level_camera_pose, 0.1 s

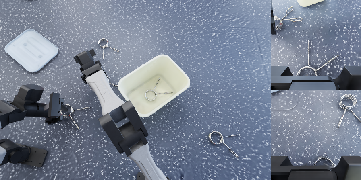R -199 698 326, -25 84 47, 88 0 47, 45. L -344 698 145, 63 77 8, 12 0 -99, 46. Camera 717, -1 93 37, 100 1 0
R450674331475584547588500547045 L414675286563577508512500401046

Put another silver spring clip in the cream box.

R450674331475585547588500547045 L414675286563577508512500401045
